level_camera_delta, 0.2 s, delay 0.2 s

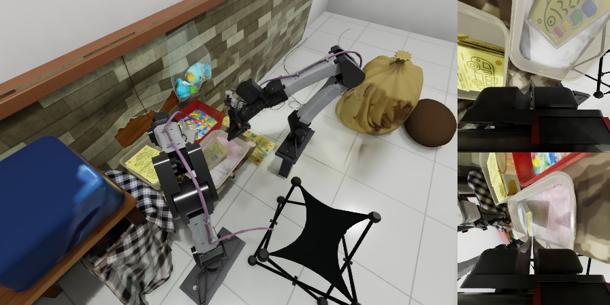R -1 664 587, -73 66 -19, 53 72 45, 2. L -173 687 435, 12 97 22, 96 -5 -28, 0. Camera 1032, -1 79 61, 100 1 0

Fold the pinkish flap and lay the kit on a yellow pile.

R497469488481497517498 L537444549530523487499
